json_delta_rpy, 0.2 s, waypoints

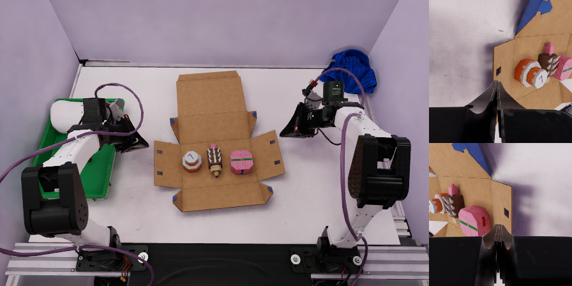R 381 -210 93, 38 61 -69, 6 -76 -65, 0. L 337 240 92, 52 -47 -71, 12 -79 60, 0. Camera -178 9 943, 52 1 -85, 1 -100 0

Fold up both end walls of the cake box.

{"right": {"position": {"x": -25.9, "y": -8.2, "z": -5.7}, "rotation": {"roll": 5.6, "pitch": -1.4, "yaw": 0.4}}, "left": {"position": {"x": -35.7, "y": -3.0, "z": -4.0}, "rotation": {"roll": -7.0, "pitch": -2.0, "yaw": 0.3}}}
